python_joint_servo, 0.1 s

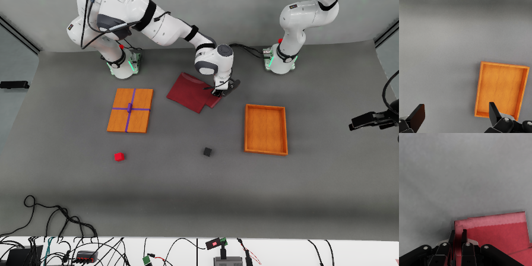R joints 51 47 22 -94 -23 135 44, 212 120 18, 0 0 -100, 67 -74 0, 12. L joints 6 10 -5 -86 3 93 -1, 599 545 413, -6 2 -100, 1 -100 -2, 89. Camera 800 30 941, -34 -4 -94, 0 100 -4
right.servo_j([0.897, 0.814, 0.390, -1.646, -0.405, 2.362, 0.768])
right.gripper.move(0.012)
left.servo_j([0.107, 0.171, -0.091, -1.506, 0.045, 1.624, -0.013])
left.gripper.move(0.089)

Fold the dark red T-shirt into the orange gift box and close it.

right.servo_j([0.923, 0.688, 0.357, -1.777, -0.459, 2.442, 0.912])
right.gripper.move(0.000)
